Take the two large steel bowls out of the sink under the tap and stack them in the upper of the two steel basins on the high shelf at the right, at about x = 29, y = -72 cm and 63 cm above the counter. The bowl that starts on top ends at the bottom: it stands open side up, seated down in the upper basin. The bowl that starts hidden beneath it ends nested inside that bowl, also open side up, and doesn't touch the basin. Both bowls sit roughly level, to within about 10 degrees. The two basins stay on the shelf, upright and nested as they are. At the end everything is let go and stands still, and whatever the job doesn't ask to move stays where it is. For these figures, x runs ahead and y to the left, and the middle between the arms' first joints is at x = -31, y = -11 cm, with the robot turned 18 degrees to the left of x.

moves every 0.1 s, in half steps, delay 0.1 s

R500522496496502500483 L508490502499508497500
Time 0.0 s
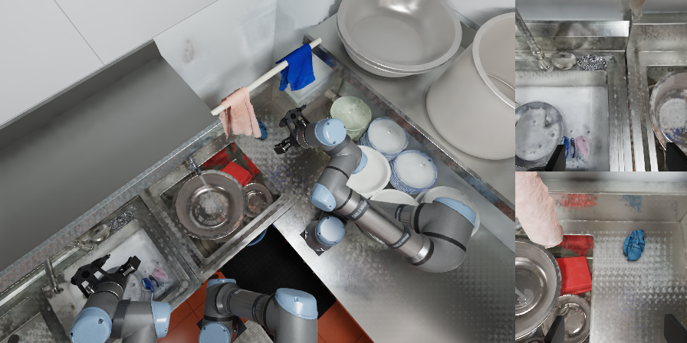C570 R523723365467588535573500568087 L388722246469587537575499566088

R498546492490504501483 L516480504498518495500
R500598479479508504483 L535454511497538489500
R502642469471514507490 L551434515496556486500
R503682458462518506489 L567412520501572482500
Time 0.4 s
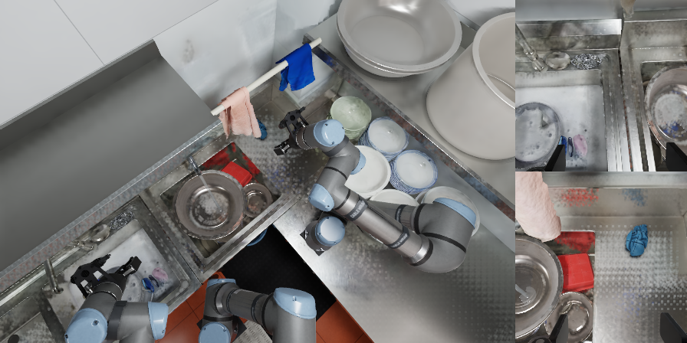C570 R522728364467589532574503567076 L390720247473588539580498560088

R504708449458520506500 L579398522506582481500
R499722444454520504500 L587388524515588478500
R493730443452520500500 L591382526522588478500
R480734445451518493500 L593376527531586478500
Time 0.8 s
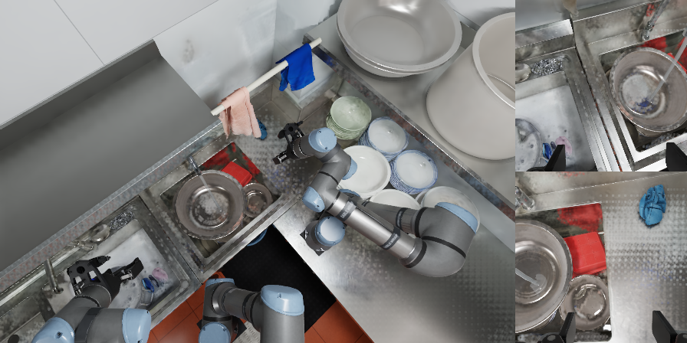C570 R522752358467592519579516560071 L399708249494589545594490531088

R471736447451516486500 L593374527538584478500
R457734450451514477500 L593370527547578478500
R447734452452510471500 L592368529551574478500
R437730453454506463500 L590362528558570478500
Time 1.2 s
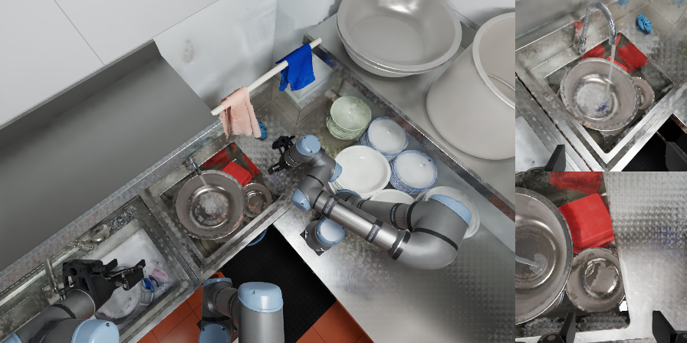C570 R519780352472596502584523550071 L410694252521581554598479494088

R430728453459504458500 L587358529565564479500
R414720458466500455500 L585354528570560478500
R398712461473498455500 L584348527575554478500
R361652478490498469500 L582342526579550478500
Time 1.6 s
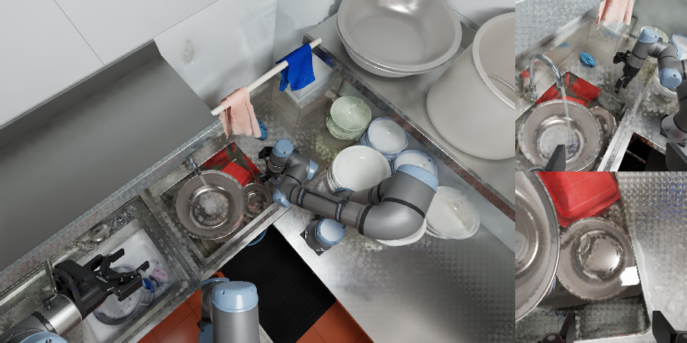C570 R510807347488598485588517545071 L421677256545563563589475461088

R327594496504498481500 L579336522582544477500
R313562509516500500500 L573334521584538478500
R307546517524502514500 L568334518583532480500
R349556511521502516500 L554356514572524483500
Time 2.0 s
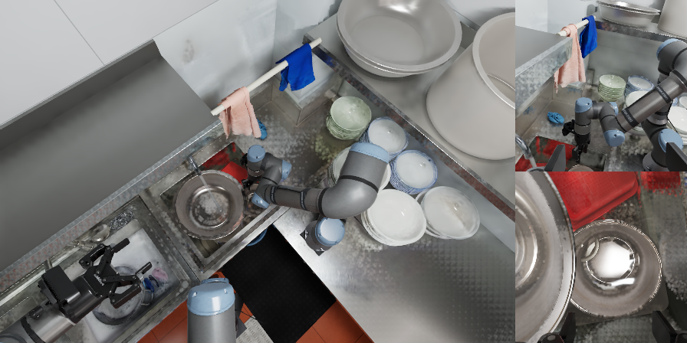C570 R491822346497599484589509545071 L431659259563535569577484438088

R394568504517502514500 L544378511558518487500
R437556501510500510500 L528416507539512492500
R466542499506500506500 L516448504525506496500
R485526498 L508472502513504498500
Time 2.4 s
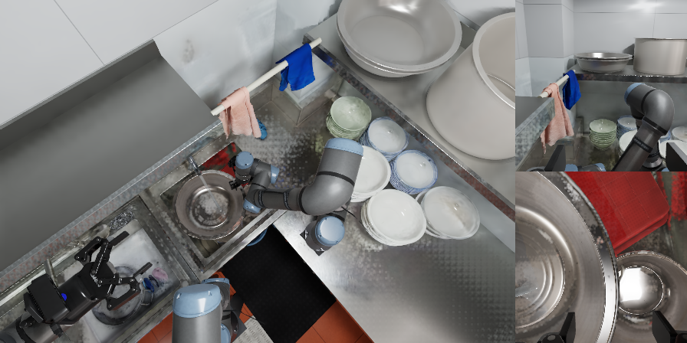C570 R476828347491599492588512545071 L437643260571513570570497429088

R494514499 L503486502507502499500
R498508499 L502494501
R501504498
hold
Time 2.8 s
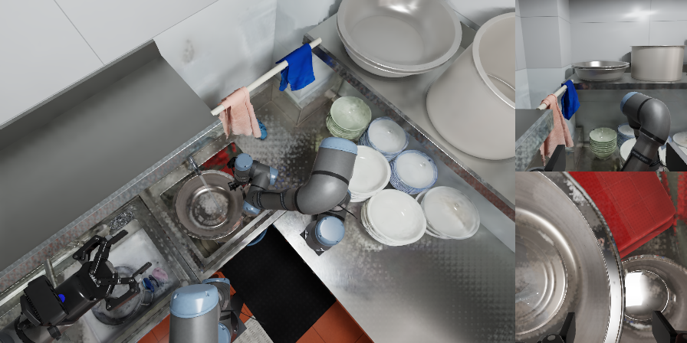C570 R475831347490599493588512545071 L438641260572510569570500428088

hold
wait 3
R498514499
R498530499
R496562495498500499500
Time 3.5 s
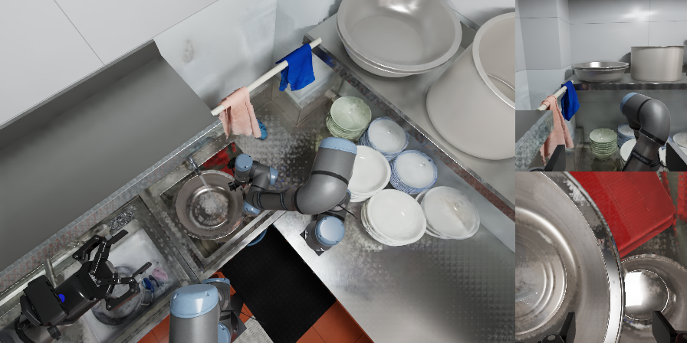C570 R475831347490599493588512545071 L438641260572510569569500428088

R494588494
R493602492
R492610491
R492596491
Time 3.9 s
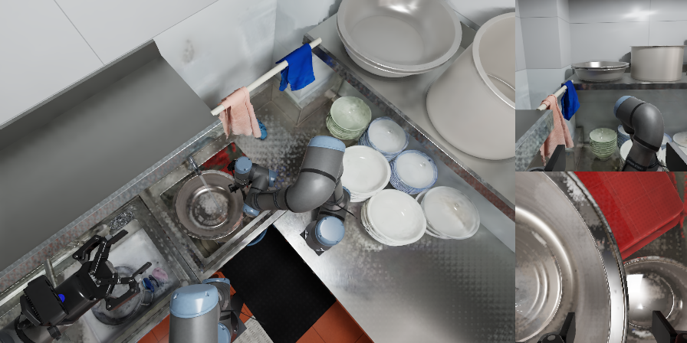C570 R475840346491599492588512545071 L438641260572510569569500428088

R492582493
R494564494
R496552495
R497536498
